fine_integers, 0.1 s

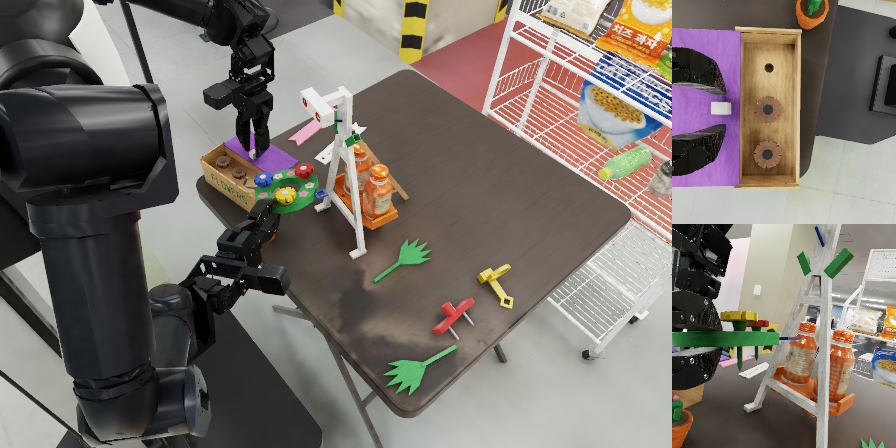R 303 -21 9, 88 46 -12, 0 -26 -97, 16. L 393 215 -64, -16 -3 -99, -18 98 0, 38. Camera -38 -644 820, 39 49 -78, 78 -63 0
30334,-2135,869,-16310,7492,-9718,1598,39269,21511,-6359,2717,-29665,265,3753

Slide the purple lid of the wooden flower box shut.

30334,-2114,886,-16295,7477,-9724,0,39142,21312,-6762,2704,-29542,275,0
